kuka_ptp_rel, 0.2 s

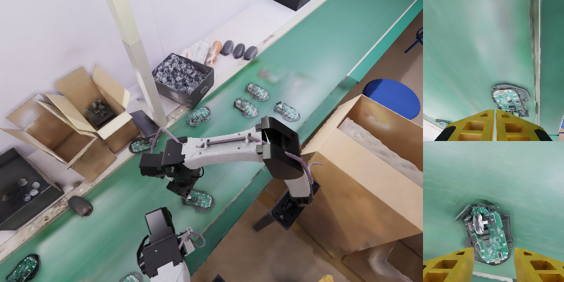R joints 40 117 92 -67 0 23, 291 14 83, -2 -1 -100, 30 -95 1, 31. L joints -21 67 40 -59 -23 83, 193 228 93, 21 35 -91, -96 26 -12, 0. Camera 80 115 811, 33 -34 -88, -72 -70 0

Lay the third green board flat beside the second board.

R: PTP_REL {A1 0.13, A2 -0.14, A3 -2.63, A4 2.61, A5 -0.09, A6 -0.49}
R: GRIP(30.1)
L: PTP_REL {A1 1.69, A2 -0.04, A3 0.15, A4 0.08, A5 0.04, A6 0.47}
